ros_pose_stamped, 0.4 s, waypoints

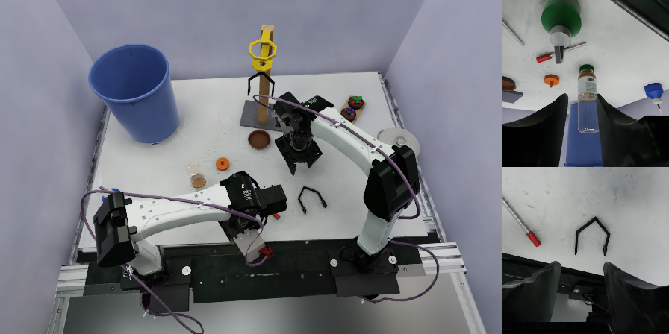R 267 -136 140, 8 1 -100, 38 -93 2, 53. L 128 85 158, 15 12 -98, -50 86 3, 32. Camera -158 35 957, 47 -2 -88, -5 -100 0
right_pose: {position: {x: 0.2672, y: -0.1356, z: 0.1397}, orientation: {x: 0.981, y: 0.192, z: 0.041, w: 0.003}}
right_gripper: {position: 0.0529}
left_pose: {position: {x: 0.1280, y: 0.0852, z: 0.1577}, orientation: {x: -0.257, y: 0.962, z: 0.040, w: 0.087}}
left_gripper: {position: 0.0324}

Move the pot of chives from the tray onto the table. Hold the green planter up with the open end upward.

right_pose: {position: {x: 0.3136, y: -0.1896, z: 0.1513}, orientation: {x: 0.988, y: 0.117, z: 0.103, w: 0.019}}
right_gripper: {position: 0.0604}
left_pose: {position: {x: 0.1275, y: 0.0500, z: 0.1539}, orientation: {x: -0.266, y: 0.960, z: 0.023, w: 0.087}}
left_gripper: {position: 0.0333}
